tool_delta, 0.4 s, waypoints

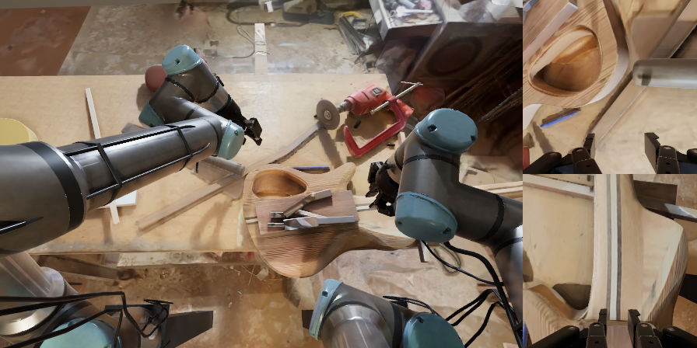R 295 625 239, 3 100 2, 13 1 -99, 25. L -22 661 441, 48 87 -8, -81 48 34, 56. Camera 757, 1 90 45, 100 -1 0

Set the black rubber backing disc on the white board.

R500500500500500500499 L460702413535468442500
